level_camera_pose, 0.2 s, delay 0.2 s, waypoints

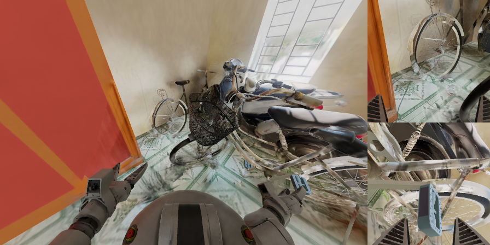R 552 557 249, 88 18 45, 32 -91 -26, 58. L -241 432 301, -1 35 94, 100 0 1, 119. Base. Camera 978, 0 54 84, 100 0 0
R638639312588518545532409474058 L440608325499535594600500501119 B500500500

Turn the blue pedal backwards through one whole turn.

R643643315590512542523405478058 B499501500
